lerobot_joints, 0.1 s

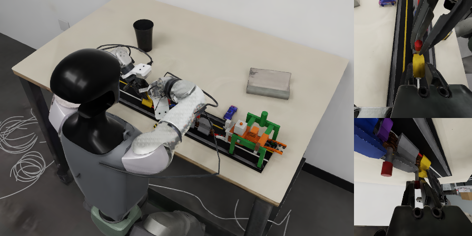R joints -99 -16 103 20 -60 -17 14, 348 114 78, 44 54 -72, -78 63 0, 10. L joints -66 51 -69 49 -37 -8 -75, 346 141 51, 6 -64 -77, -100 -4 -5, 22. Camera -354 -464 923, 56 39 -73, 57 -82 0
{"right_j1.pos": -99.5, "right_j2.pos": -15.8, "right_j3.pos": 103.4, "right_j4.pos": 19.8, "right_j5.pos": -59.8, "right_j6.pos": -17.3, "right_j7.pos": 13.7, "right_grip.pos": 12, "left_j1.pos": -65.6, "left_j2.pos": 51.5, "left_j3.pos": -69.4, "left_j4.pos": 49.1, "left_j5.pos": -37.1, "left_j6.pos": -8.4, "left_j7.pos": -75.3, "left_grip.pos": 25}

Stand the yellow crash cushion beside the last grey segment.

{"right_j1.pos": -98.5, "right_j2.pos": -15.1, "right_j3.pos": 104.0, "right_j4.pos": 20.6, "right_j5.pos": -60.5, "right_j6.pos": -16.9, "right_j7.pos": 13.4, "right_grip.pos": 0, "left_j1.pos": -65.6, "left_j2.pos": 51.5, "left_j3.pos": -69.4, "left_j4.pos": 49.1, "left_j5.pos": -37.1, "left_j6.pos": -8.4, "left_j7.pos": -75.3, "left_grip.pos": 0}
